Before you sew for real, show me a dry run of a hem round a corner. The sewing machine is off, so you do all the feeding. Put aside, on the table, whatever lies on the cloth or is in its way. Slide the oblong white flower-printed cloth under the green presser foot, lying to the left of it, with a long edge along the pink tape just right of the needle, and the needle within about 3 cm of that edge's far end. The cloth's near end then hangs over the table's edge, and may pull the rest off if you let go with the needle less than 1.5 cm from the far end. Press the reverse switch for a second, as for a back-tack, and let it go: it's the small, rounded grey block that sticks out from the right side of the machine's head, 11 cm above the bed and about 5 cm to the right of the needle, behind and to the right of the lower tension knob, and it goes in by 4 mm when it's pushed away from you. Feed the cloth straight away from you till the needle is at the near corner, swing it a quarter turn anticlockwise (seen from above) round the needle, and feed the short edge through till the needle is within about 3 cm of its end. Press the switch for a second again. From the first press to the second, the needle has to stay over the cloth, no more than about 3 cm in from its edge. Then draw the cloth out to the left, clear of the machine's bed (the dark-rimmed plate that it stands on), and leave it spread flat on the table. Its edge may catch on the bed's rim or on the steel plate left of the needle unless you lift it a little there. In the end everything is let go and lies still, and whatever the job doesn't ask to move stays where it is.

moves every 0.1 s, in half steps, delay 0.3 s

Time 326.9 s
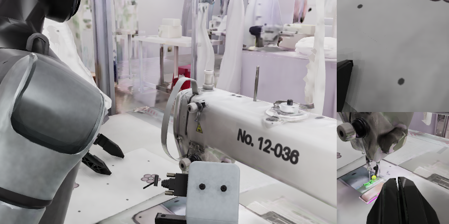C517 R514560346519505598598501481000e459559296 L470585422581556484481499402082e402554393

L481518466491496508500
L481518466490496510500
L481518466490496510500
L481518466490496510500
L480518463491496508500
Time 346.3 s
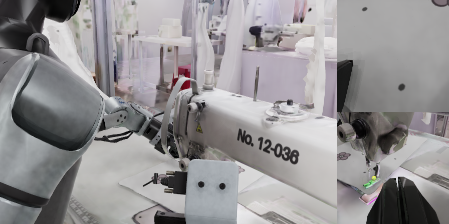C517 R514560346520506598598501480000e459557292 L513585432583555499499500400082e439560406

L425520497494462511500
L425520494494464511500
L426520490493464510500
L425520487493464510500
L428520484493464510500
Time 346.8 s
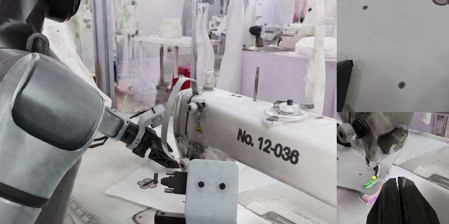C517 R514560346520506598598501480000e459557292 L500585431581556519523500403082e429566397

L427520481494466511500
L431520479494466511500
L433520475494466511500
L446520479494472511500
L455520484494480511500
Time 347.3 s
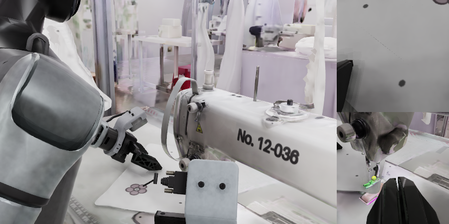C517 R514560346520506598598501480000e459557292 L488585428574556537545499410082e423569386

L482500494498490503500
L502482504502496497500
L511466508
L513450510
L510454507
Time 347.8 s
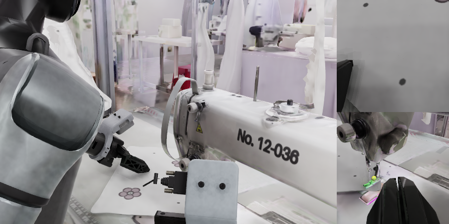C517 R514560346520506598598501480000e459557292 L482585426568558545555499417082e422570379

L503472500
L511486496498514499500
L526486495500532497500
L543492492500552497500
L554496488499564494500
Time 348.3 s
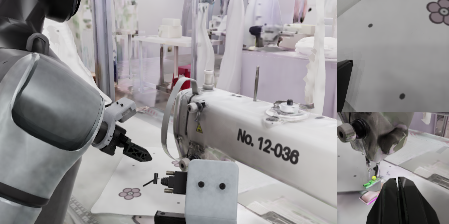C517 R514560346520506598598501480000e459557292 L484578427568557545555500416082e426569386

L561498485499572494500e470456580
L563500482498574493500e486452579
L563498482495574494500
L562500481495572494500
L558500486496572495500
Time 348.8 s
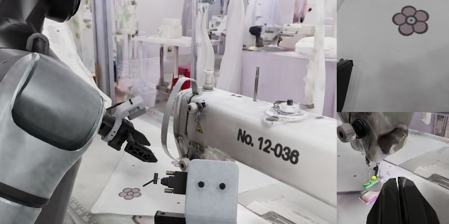C517 R514560346520506598598501480000e459557292 L493579426580559510511502401082e423563400

L554504488498572496500
L539504494500558497500
L528506496501542498500
L513514500501522498500
L512520501501510496500
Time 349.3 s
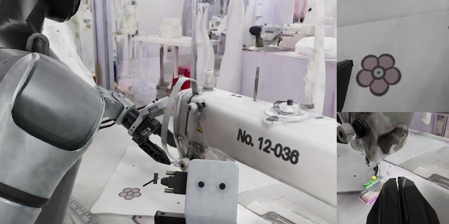C517 R514560346520506598598501480000e459557292 L505580422574557465459498409082e430555412

L506520502
L506514505
L498518506500498500500
L491526506498494506500
L489524504498494509500
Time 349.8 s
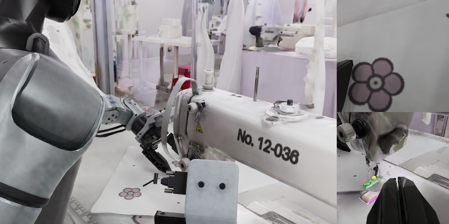C517 R514560346520506598598501480000e459557292 L506585421570557457449498414082e435554413

L490520503498496509500
L490518503498496509500
L490518503497496508500
L490518503497496508500
L492518504497496508500
L492518504498494509500
L492518504500494507500
L490518503500496507500
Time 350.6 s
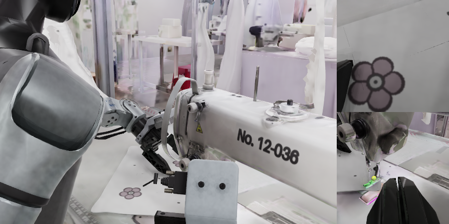C517 R514560346520506598598501480000e459557292 L506585421571556457449499414082e436554413

L490520503497496508500
L490520503497496508500
L490518503497496508500
L490518503498496509500
L492518504498496509500
